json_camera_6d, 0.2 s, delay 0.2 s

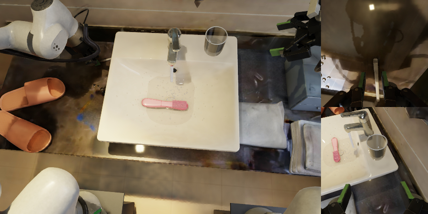R 339 -201 732, -69 -3 72, 35 -88 31, 91. L -270 -200 1027, 21 31 93, -25 -90 35, 34. Camera 918, -4 -34 -94
{"right": {"position": [0.339, -0.201, 0.732], "rotation": [-0.629, -0.468, -0.621, 0.354, -0.884, 0.306], "gripper": 0.091}, "left": {"position": [-0.270, -0.200, 1.027], "rotation": [-0.945, 0.304, 0.117, -0.246, -0.902, 0.354], "gripper": 0.034}}

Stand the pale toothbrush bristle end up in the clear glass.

{"right": {"position": [0.339, -0.201, 0.732], "rotation": [-0.629, -0.468, -0.620, 0.355, -0.883, 0.307], "gripper": 0.090}, "left": {"position": [-0.265, -0.199, 1.045], "rotation": [-0.933, 0.333, 0.139, -0.271, -0.901, 0.340], "gripper": 0.034}}
